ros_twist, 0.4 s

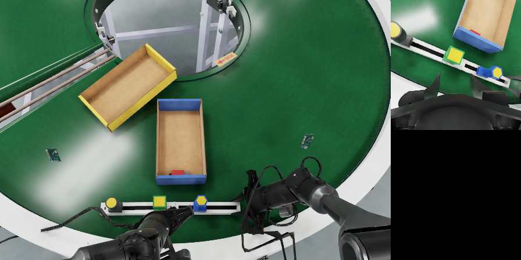R 217 -158 18, 1 55 -84, 100 -1 0, 30. L 169 36 117, 45 -10 -89, 33 -90 27, 46. Camera -2 2 850, 48 -6 -88, -2 -100 5

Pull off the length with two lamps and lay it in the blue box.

right_twist: {linear: {x: 0.000, y: 0.000, z: 0.000}, angular: {x: 0.00, y: 0.00, z: 0.00}}
right_gripper: {position: 0.000}
left_twist: {linear: {x: 0.005, y: 0.019, z: -0.024}, angular: {x: 0.41, y: -0.35, z: -0.45}}
left_gripper: {position: 0.046}
